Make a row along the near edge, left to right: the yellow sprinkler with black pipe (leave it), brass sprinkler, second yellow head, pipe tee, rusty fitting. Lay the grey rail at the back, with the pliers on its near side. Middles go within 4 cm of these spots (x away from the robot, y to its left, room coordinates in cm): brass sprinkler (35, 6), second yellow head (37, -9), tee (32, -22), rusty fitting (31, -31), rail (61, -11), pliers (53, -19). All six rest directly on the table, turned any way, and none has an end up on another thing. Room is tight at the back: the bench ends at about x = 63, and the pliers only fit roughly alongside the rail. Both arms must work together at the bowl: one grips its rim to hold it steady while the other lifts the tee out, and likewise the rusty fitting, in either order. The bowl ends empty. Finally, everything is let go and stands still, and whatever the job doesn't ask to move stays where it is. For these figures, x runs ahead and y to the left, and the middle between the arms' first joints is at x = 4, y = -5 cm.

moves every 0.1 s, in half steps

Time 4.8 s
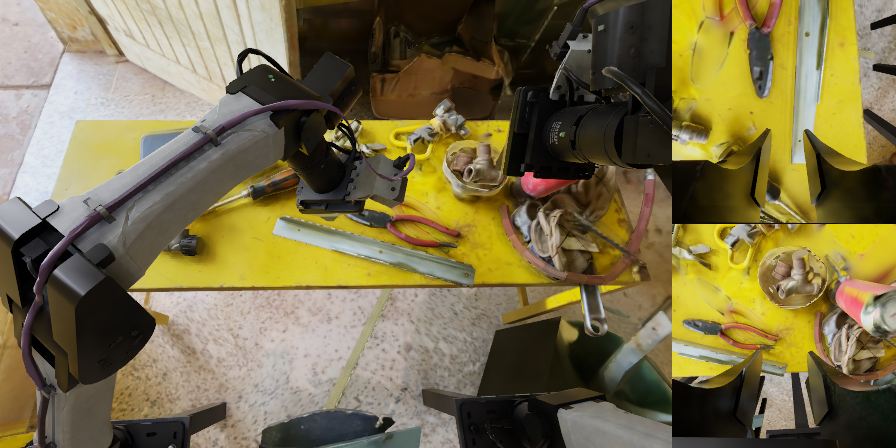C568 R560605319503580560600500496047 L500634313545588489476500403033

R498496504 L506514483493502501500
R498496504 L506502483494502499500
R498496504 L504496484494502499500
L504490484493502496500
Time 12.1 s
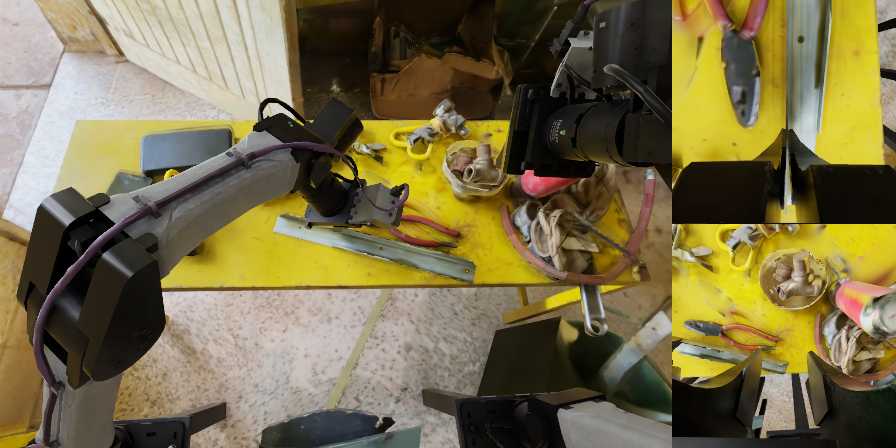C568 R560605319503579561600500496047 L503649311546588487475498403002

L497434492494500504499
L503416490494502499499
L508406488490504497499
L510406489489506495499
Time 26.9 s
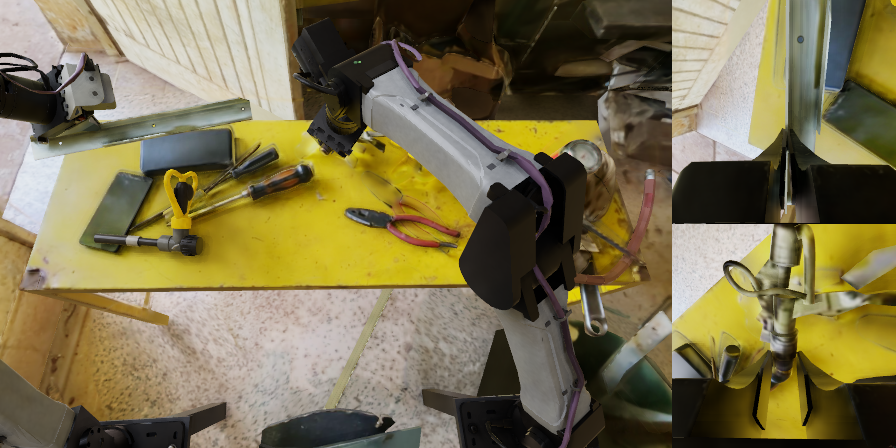C568 R494637349500588547581527449025 L399626348540582542525534409002

R475410431505500494490
R474444415500498491490
R463444415506496496490
R456432428516498504490
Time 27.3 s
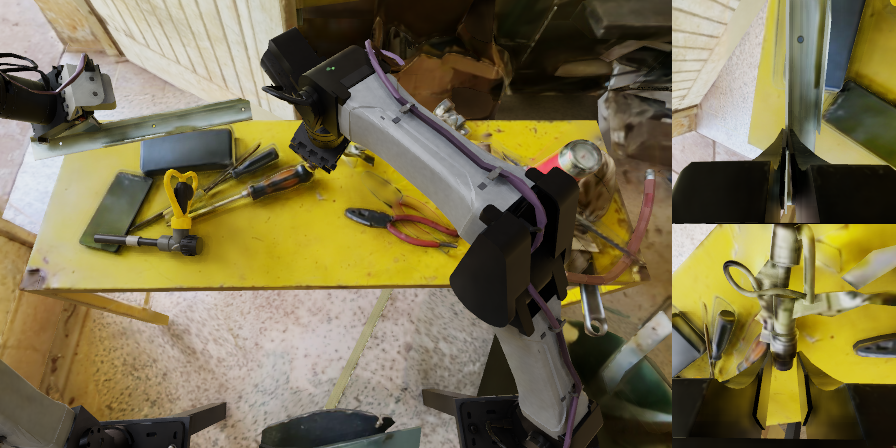C568 R488636336503591542584521450025 L399626348540582542525534409002

R455426443523500507490
R458428442523502507490
R461436440521502507490
R470446433517502502490
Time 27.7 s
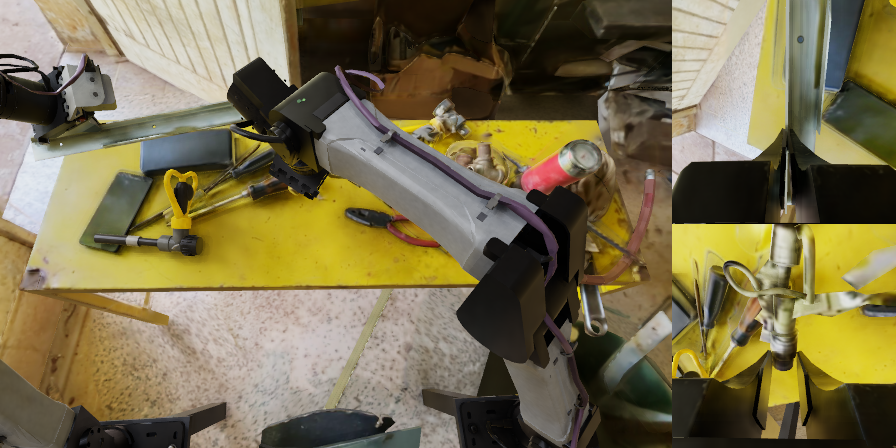C568 R481634324502591542585520451025 L399626348540582541525534409002

R479448453517502502490
R476446454516502504490
R476446447516502504490
R474446437517502502490
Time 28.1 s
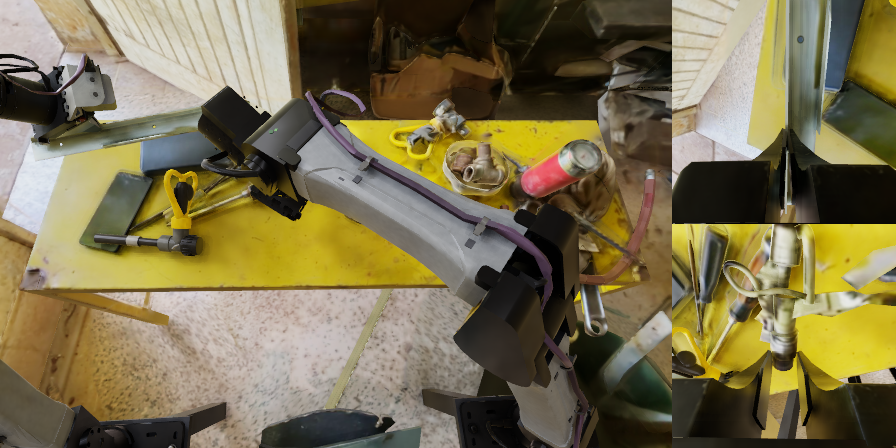C568 R475634315502590543585521452025 L399626348540582541525534409002

R462450429517500502490
R458454429516500504490
R458458433516502504490
R460464439516502504490
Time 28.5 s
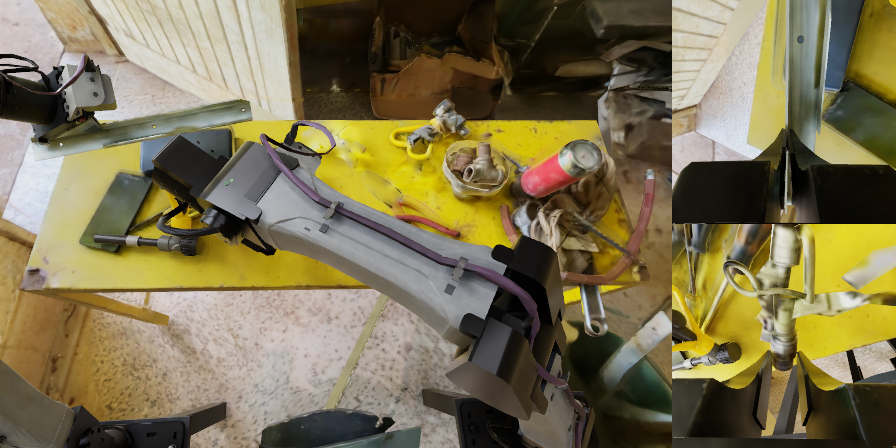C568 R467633302500590544586522455025 L399626348540582541525534409002

R460472443516502504490
R458478447516502504490
R460508468516502504490
R465538489514504503490
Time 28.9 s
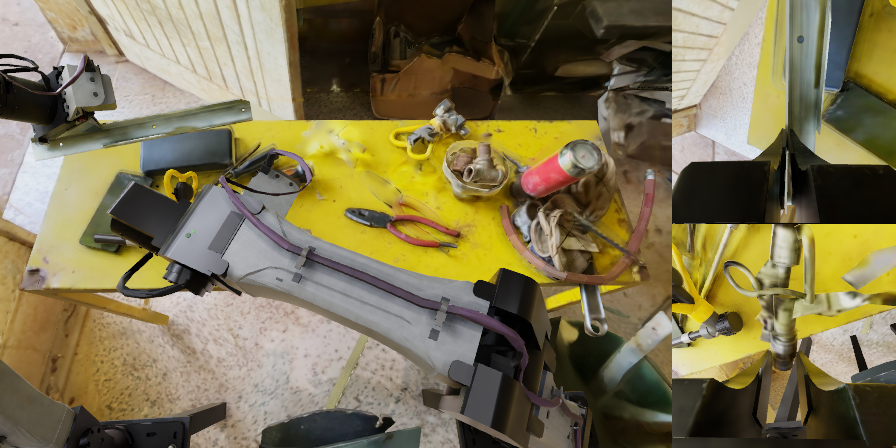C568 R460633292498589545586525456025 L399626348540582541525534409002

R470564505513504500490
R477562515513504500490
R481558515513502500490
R481546515514502503490
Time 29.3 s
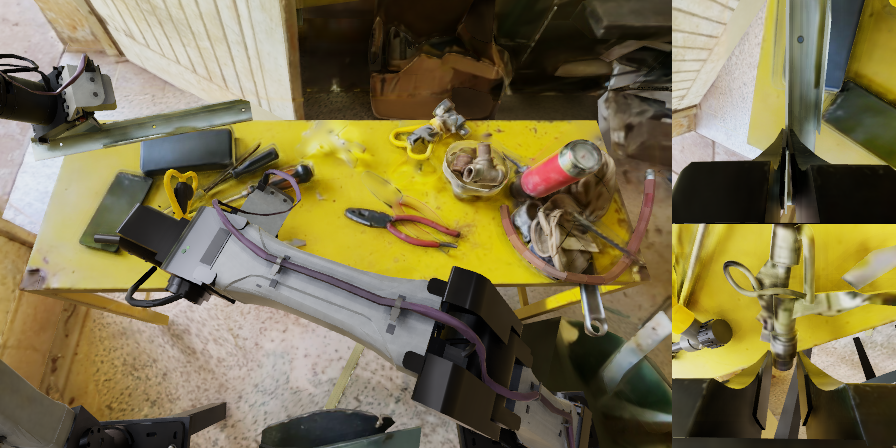C568 R457644292500589545586523454025 L399626348540582541525534409002

R481538515516500504490
R485524512514500503490
R487522511513500500490
R490520511513500500490
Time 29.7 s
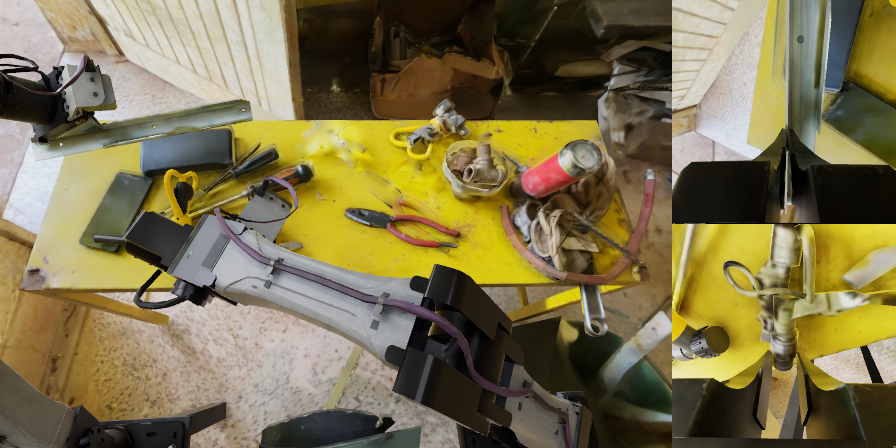C568 R456649293499589546585525454025 L399626348540582541525534409002

R490520511513500500490
R491518509513500500490
R494514508513498500490
R497514505512498499490
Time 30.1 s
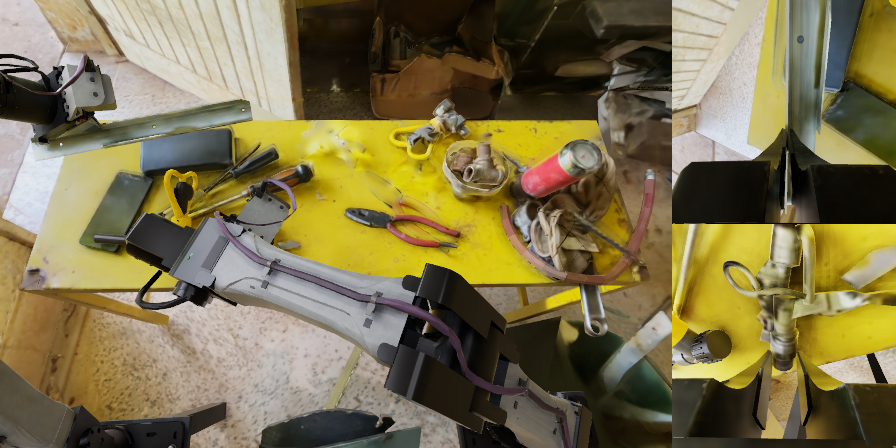C568 R454650294498588547585527454025 L399626348540582541525534409002

R499514502510498498490
R504502502506498496490
R506494501502498496490
R506494501
R504494502
R504494502
R504494502
R502494501
R503494499
R503494499
R502494501
R502494501
R502494501
R502494501
R502494501
R502494501
R504494502504498497536
R503494504504498497536
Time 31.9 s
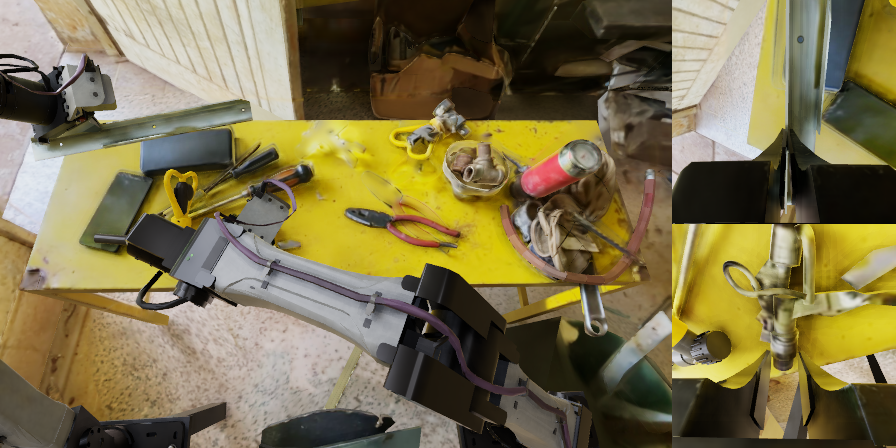C568 R454650294498588548585527454043 L399626348540582541525534409002

R503494504503498499532
R505498503
R505500503
R506500501
R506500501
R505456491507498499500
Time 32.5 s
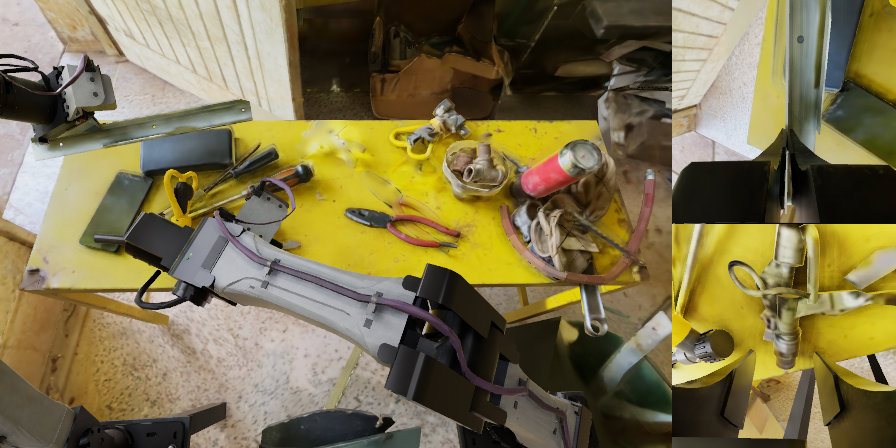C568 R454650294497588548585527455060 L399626348540582541525534409002

R504414484509498500500
R515374479511500501500
R527346473509500505500
R545374483507484504500
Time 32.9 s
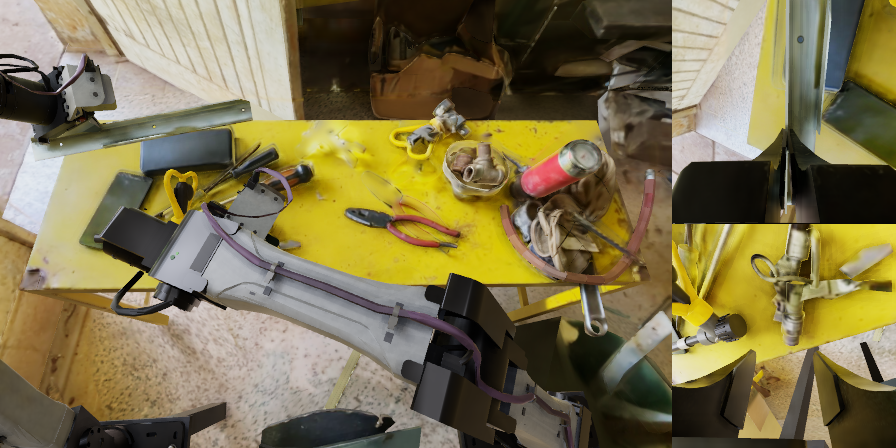C568 R455637292496587550586528457060 L399626348540582541525534409002

R552412500504470500500
R564454511505458494500
R564482520506450492500
R566492525507446495500
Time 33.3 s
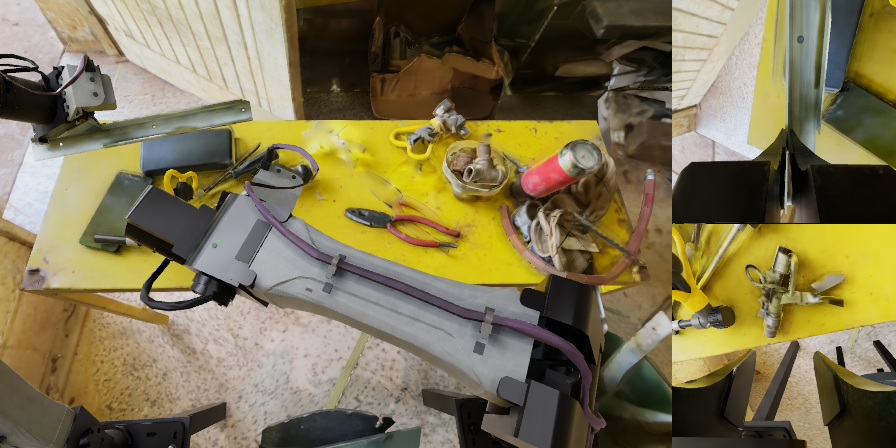C568 R466631292493587549594523473060 L399626348540582541525534409002

R559480526509444500500
R549470527512440504500
R546468528512440506500
R549474527512438504500
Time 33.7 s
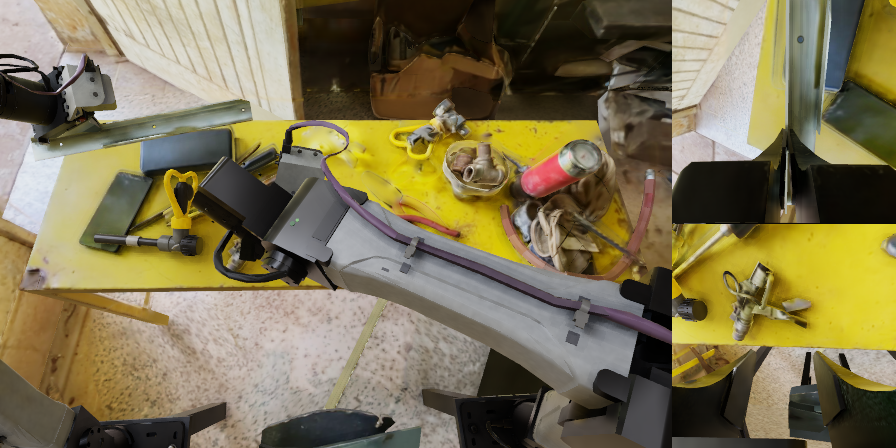C568 R478631296485586548598519497060 L399626348540582541525534409002

R552478525512438502500
R552478525512438502500
R552478522512436502500
R552478522512436502500
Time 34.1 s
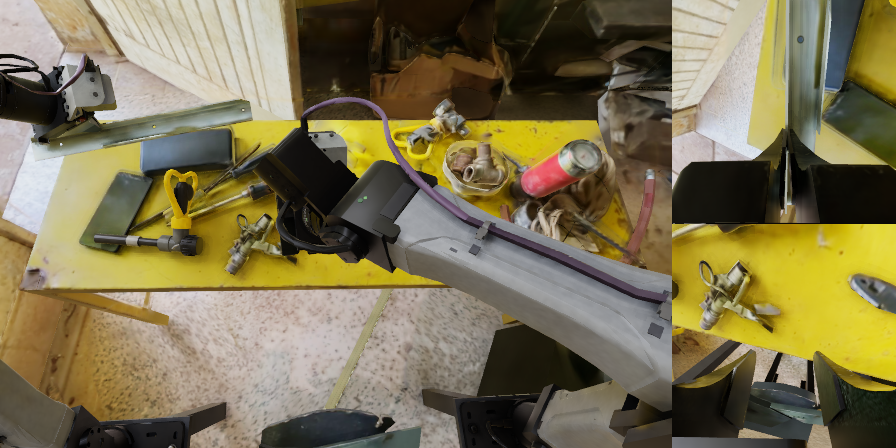C568 R488630299477587545597515520060 L399626348540582541525534409002

R554480521512436502500
R562488511507436499500
R569494502505436496500
R546494494503450499500
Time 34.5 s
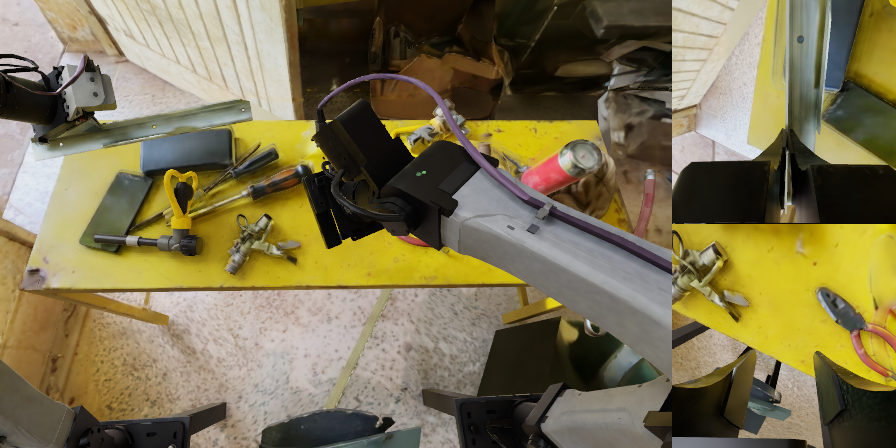C568 R502630304470587539588510546060 L399626348540582541525534409002

R544494493504448500500
R547492495504446500500
R563494501503442499500
R569492506505440498500
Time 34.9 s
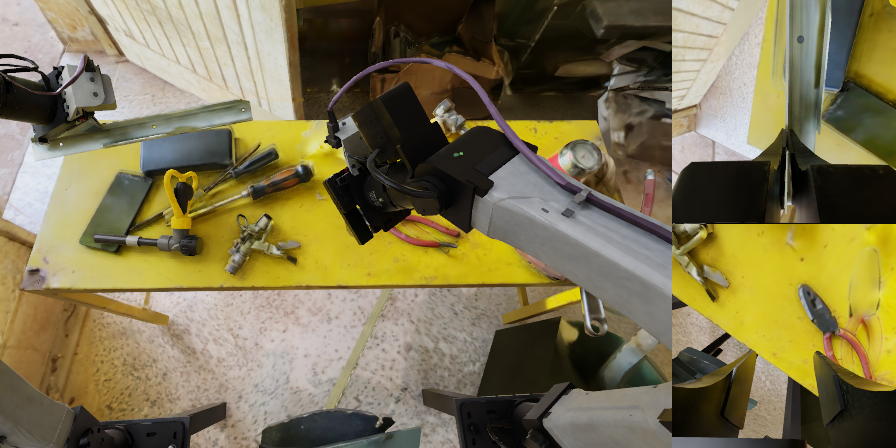C568 R509629306465588533578508562060 L399626348540582541525534409002

R562494510505436498500
R554496512505434498500
R549494510504434500500
R544494511504434500500
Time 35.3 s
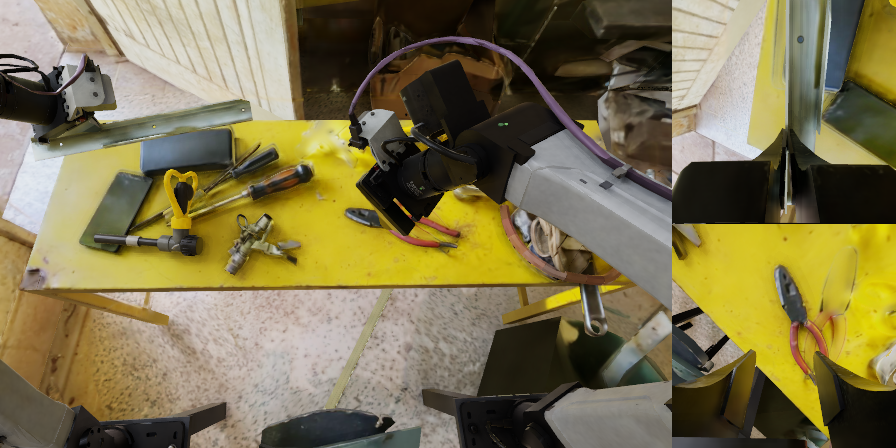C568 R521629310462589525560504580060 L399626348540582541525534409002

R534502508504434500500
R528512503503434499500
R515526501501450503500
R504532502502466505500
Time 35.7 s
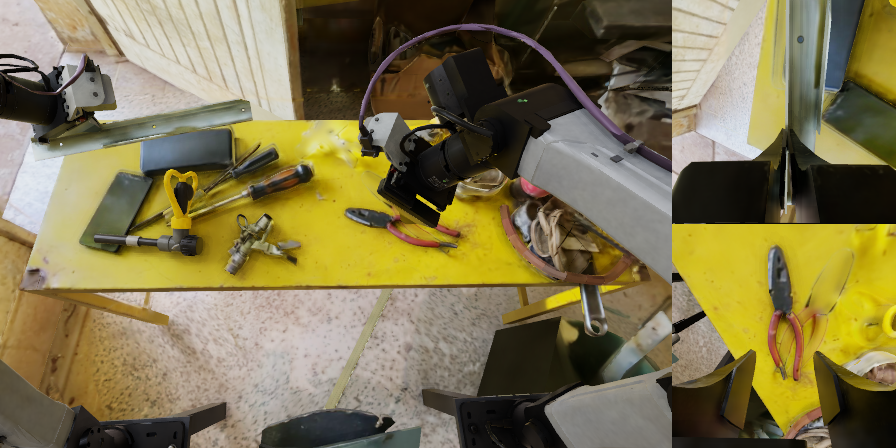C568 R529631313459590516536500593060 L399626348540582541525534409002

R496532503501480507500
R493534501500486509500
R495536502500492509500
R495536502498494508500
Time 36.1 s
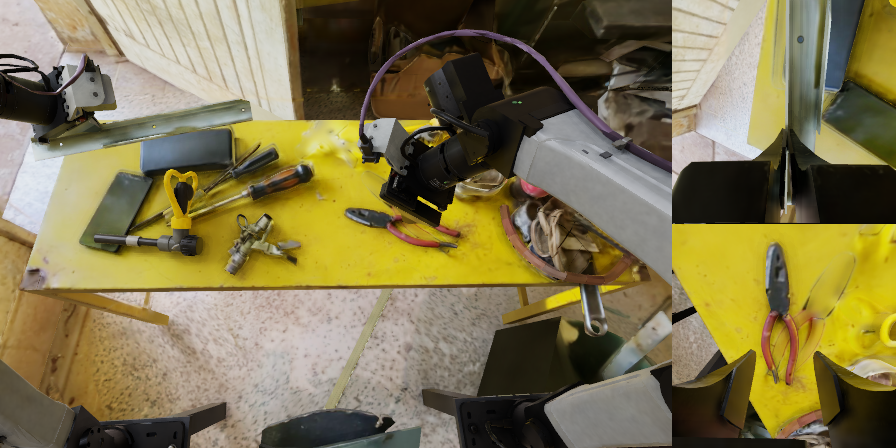C568 R529633314458590515530499595060 L399626348540582541525534409002

R494530499498494508500
R492524498499496511500
R491518495497496510500
R493508492497498510500
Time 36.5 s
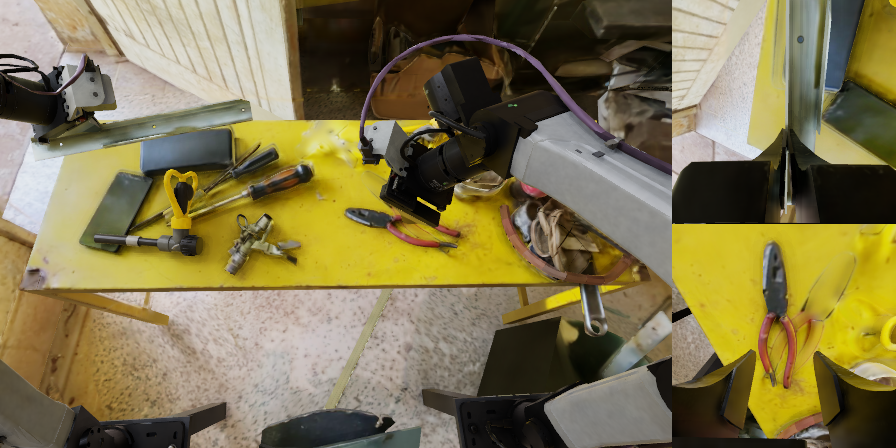C568 R529635315458590514530498596060 L399626348540582541525534409002

R492498489496498507500
R492498489496498507500
R492498489496498507500
R491498491498498508500
R491498491498498508500
R493498492498498508500
R493498492496498507500
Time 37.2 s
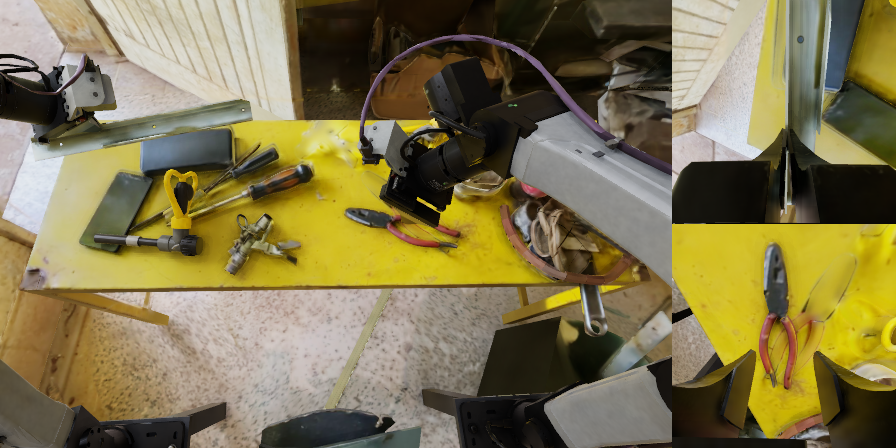C568 R529635314457589514529499596060 L399626348540582541525534409002

R493498492496498507500
R493498492497498505500
R495500493499498506500
R495498493499498506500
R495498493499498506500
R495500493497498505500
R495500493497498505500
R495498493499498506500
R495498493499498506500
R495498493499498506500
R495498493499498506500
R478524491498498508500
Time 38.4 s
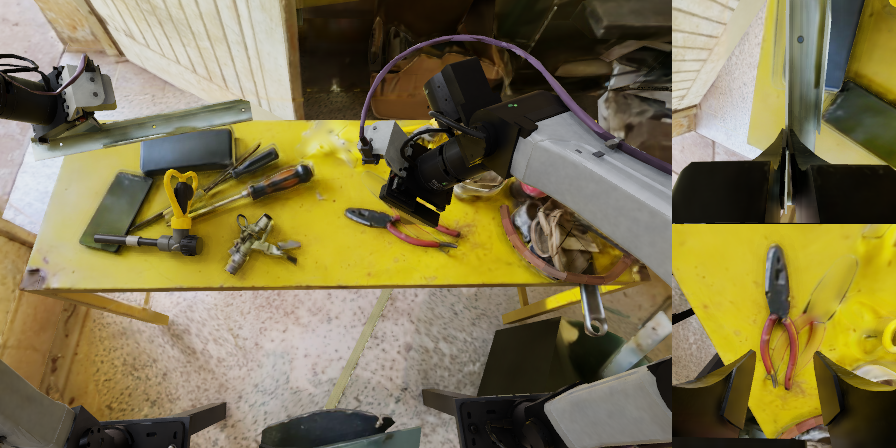C568 R529635314457589514529500596060 L399626348540582541525534409002

R465550489497496510500
R456568489497496510500
R454578497499498506500
R455576504
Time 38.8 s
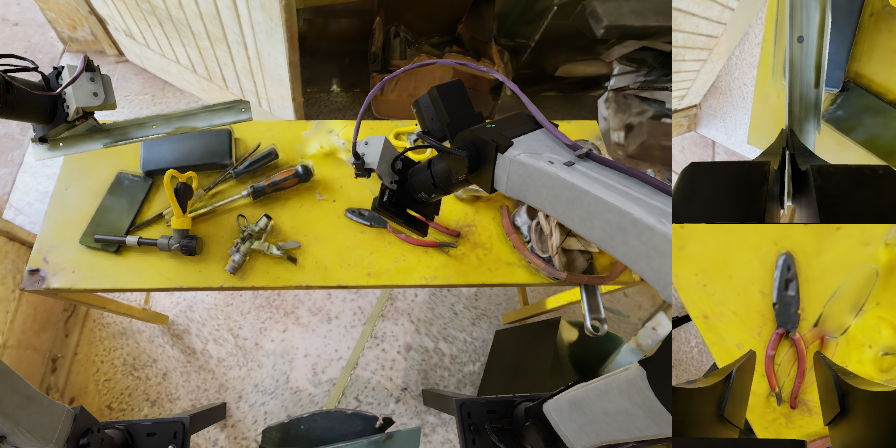C568 R525643312454588511527502596060 L399626348540582541525534409002

R461568509502502501500
R472548510
R476542508
R480540503
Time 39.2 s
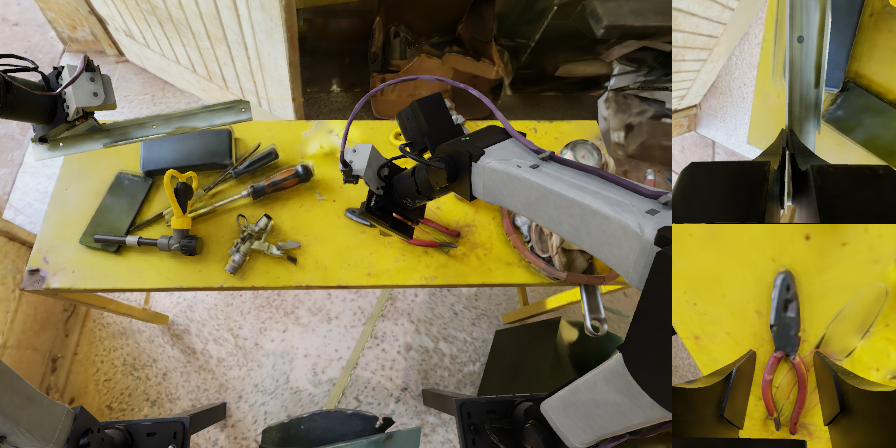C568 R521649314453588512527502596060 L399626348540582541525534409002

R482544500
R483544498
R488538498
R492530498
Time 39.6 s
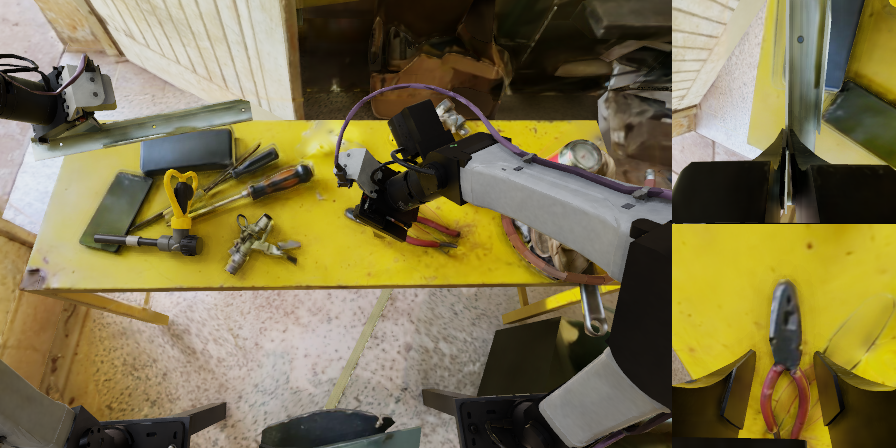C568 R520652314453587512527502596060 L399626348540582541525534409002

R495526497
R499514502
R503508504499502493500
R503508504498502495500
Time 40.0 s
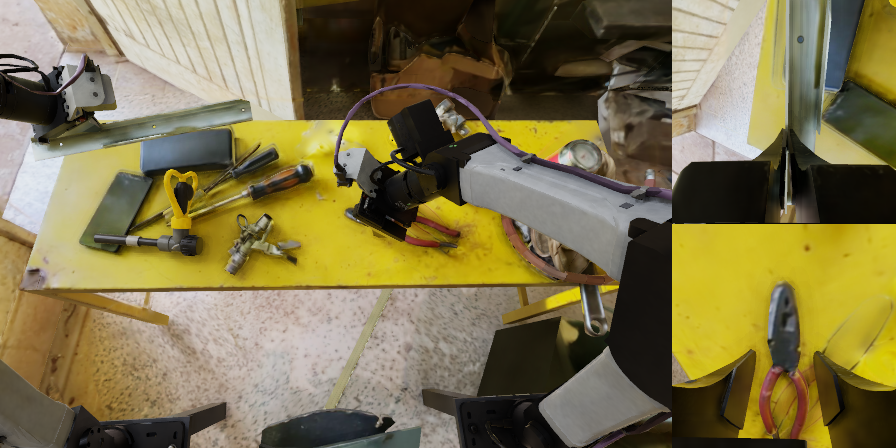C568 R519652315453587512527501596060 L399626348540582541525534409002

R503508504498502495500
R501508503
R501508503
R501508503
R500508504
R500508504
R500508504
R500508504
R500508504
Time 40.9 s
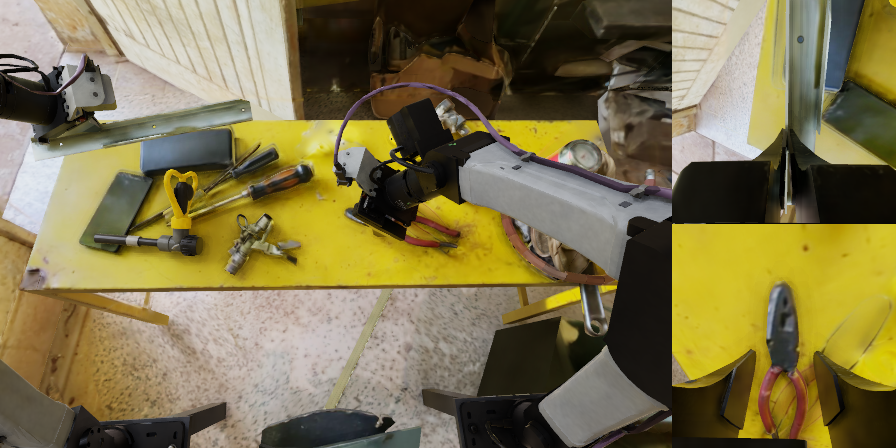C568 R519652315453587512528501596060 L399626348540582541525534409002

R501508503
R501506503
R501506503
R499506502
R501506503
R499506502
R499506502
R499506502
R501506503
R499506502
R500504500
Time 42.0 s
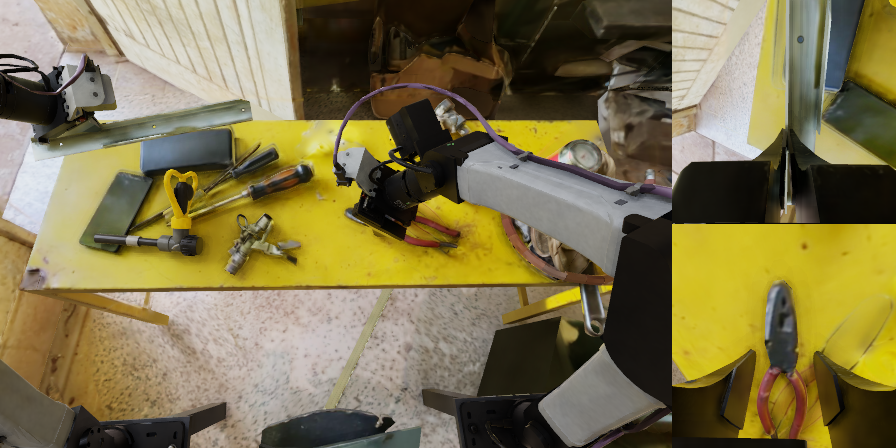C568 R520653315454588512528501596060 L399626348540582541525534409002

hold
hold
R499502502501502498460
R499502502501502498460
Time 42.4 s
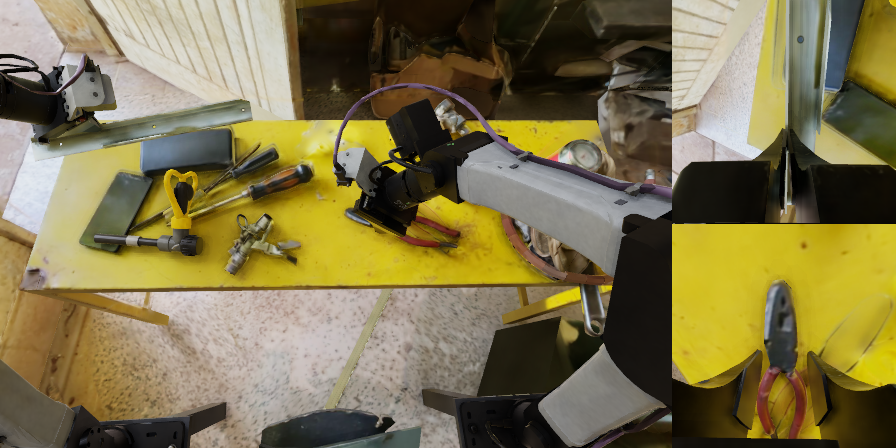C568 R520653315454588512528501596046 L399626348540582541525534409002

R498502499501502498460
R498502499501500498470
R498502499501500498470
R498502499501500498470
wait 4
R494462499503502499490
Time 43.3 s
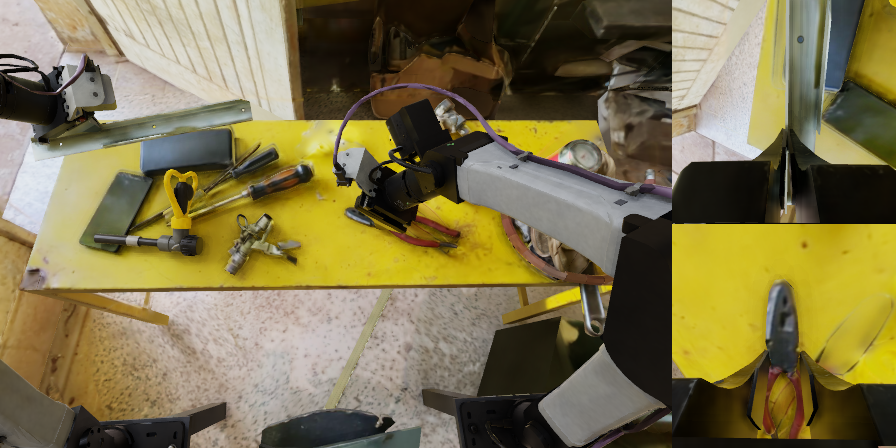C568 R520653315454588512528501596031 L399626348540582541525534409002

R488422496506502501490
R483402516503506499490
R481386537502512501490
R479400570504520505490
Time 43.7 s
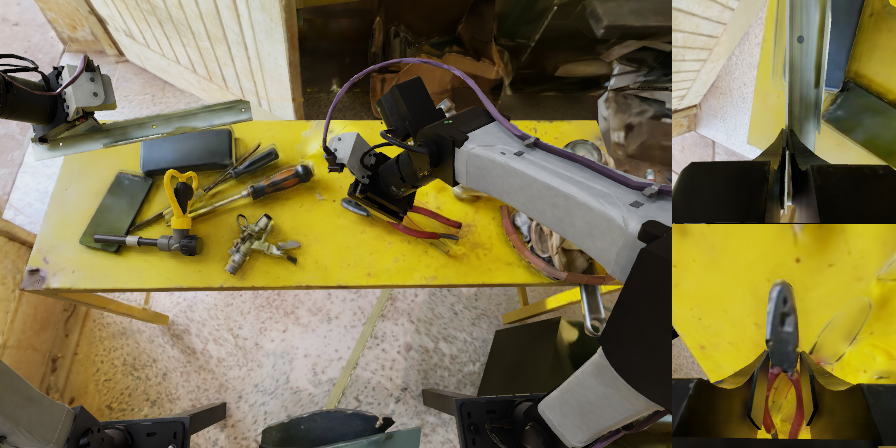C568 R517645316457590512529501596031 L399626348540582541525534409002

R484438579501528503490
R492482577493532501490
R495504576489534499490
R492496581496536500490
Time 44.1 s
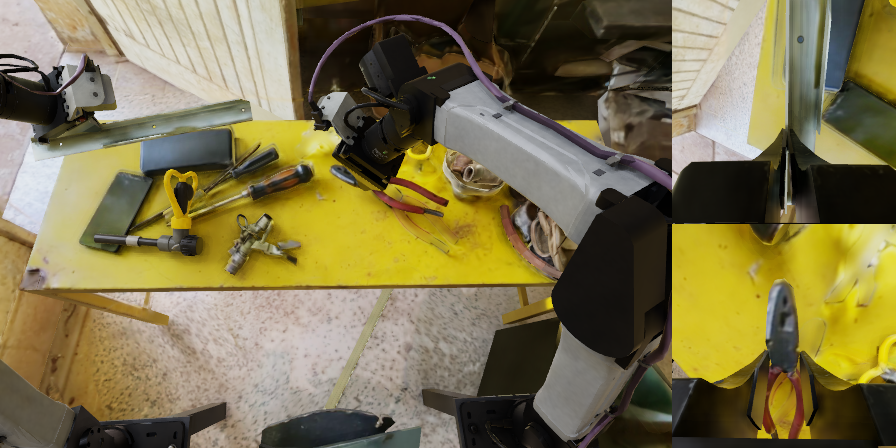C568 R511640330460590518542501591031 L399626348540582541525534409002

R490484589501536503490
R495490592506530505490
R501506590509524509490
R507520587510518507490
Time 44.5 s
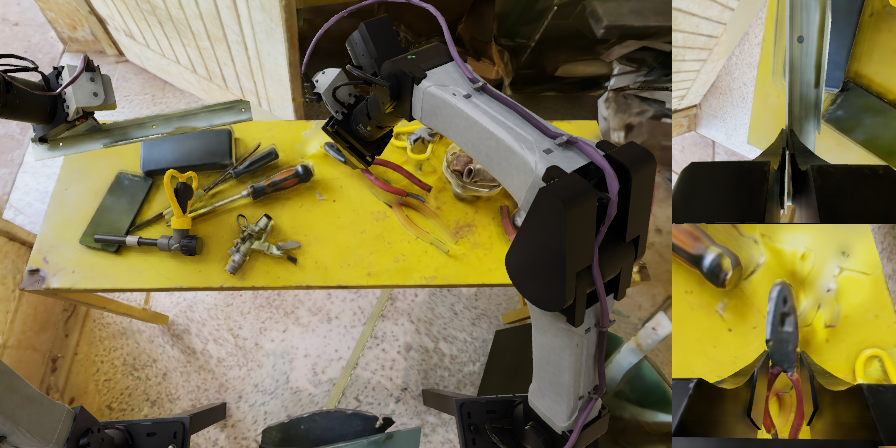C568 R508641341462589523551500586031 L399626348540582541525534409002

R514534565507512508490
R514530552507506508490
R511522535506500510490
R509516530506498510490
